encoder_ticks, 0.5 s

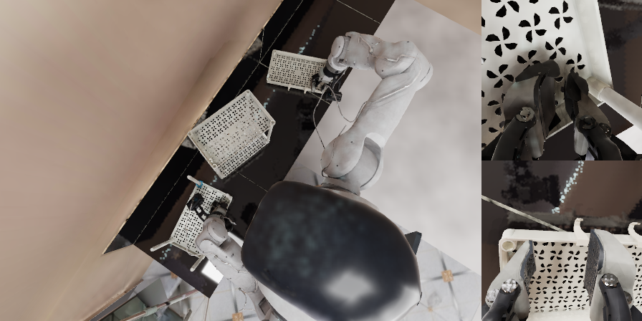R joints -55 15 2 -73 -117 -3 -49, 125 -643 91, 10 25 -96, 91 37 19, 41. L joints 91 -95 -68 -105 71 3 -78, 298 -3 57, 16 -48 -86, -29 -86 42, 4. Camera 210 -18 1196, 8 -16 -98, -91 -42 0
1424,2216,2073,1222,720,2011,1494,41,3083,970,1274,858,2859,2080,1166,4

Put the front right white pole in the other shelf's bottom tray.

1184,2341,2308,942,753,2268,1233,43,3083,970,1274,858,2859,2080,1166,4
